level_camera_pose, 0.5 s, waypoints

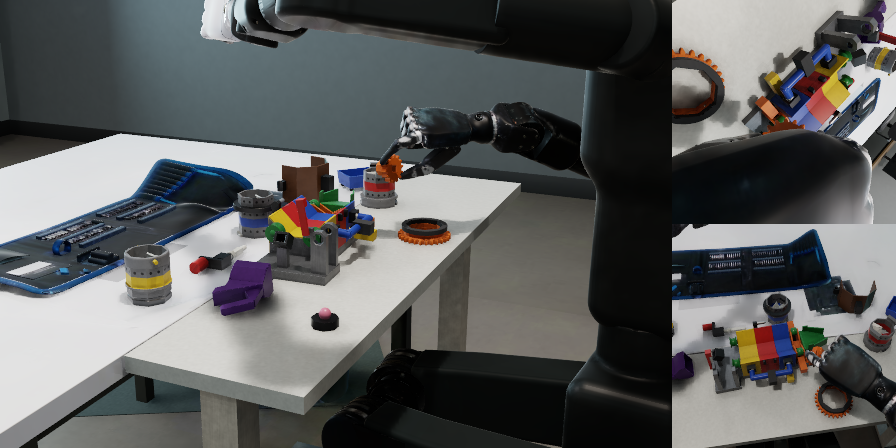R 93 343 1367, -66 75 -11, -61 -61 -51, 44, tips -33 82 169, -36 145 179, -33 94 115, -52 95 113, -70 99 108. L -117 80 1329, 42 1 91, -90 -8 42, 80, tips 2 75 166, 4 169 177, 14 99 111, 32 102 111, 50 107 111. Camera 466, 0 30 95, 100 0 0
R523586592434575489439439449044t500500500i500500500m500500500r500500500l500500500 L471520582542501591410492542080t500500500i500500500m500500500r500500500l500500500

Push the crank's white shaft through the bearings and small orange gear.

R516585578421560494488475404000 L471520583543502590410493543085i500499500
